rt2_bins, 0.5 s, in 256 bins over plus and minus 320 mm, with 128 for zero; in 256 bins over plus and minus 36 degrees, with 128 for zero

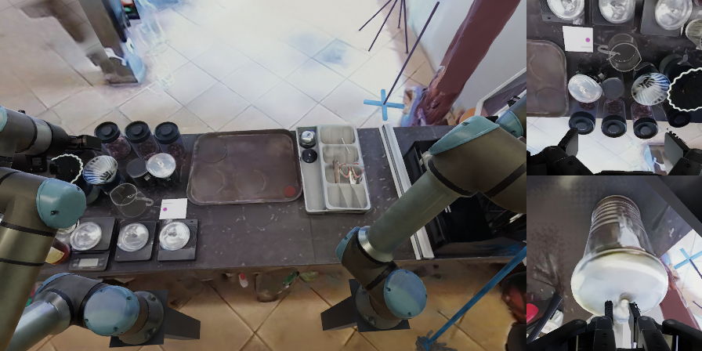R 556 -954 249, 33 -47 -82, 82 57 0, 19. L 372 448 415, 46 1 -89, -2 100 0, 88. Camera -103 1 1059, 50 -3 -87, -5 -100 0

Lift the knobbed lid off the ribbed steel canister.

0 128 128 164 128 128 128 255 128 128 128 128 128 128 0
